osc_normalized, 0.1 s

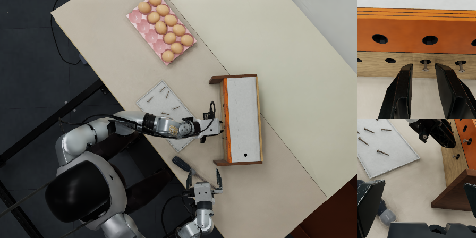R 282 -163 113, 50 71 -49, 85 -50 16, 82. L 418 -72 69, 73 -42 -54, -49 -87 0, 24. Camera 288 -3 1221, 2 3 -100, 83 -56 0

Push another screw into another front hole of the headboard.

[0.000, 0.000, 0.000, 0.000, 0.000, 0.000, -1.00, -0.007, -0.003, -0.002, 0.000, 0.005, -0.015, 0.41]
